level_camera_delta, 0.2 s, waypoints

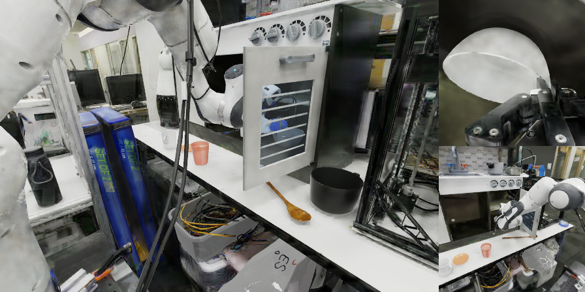R 209 260 828, 48 70 53, -86 27 43, 6. Camera 384, -1 35 94, 100 3 0

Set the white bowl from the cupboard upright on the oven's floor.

R500501499500501500520
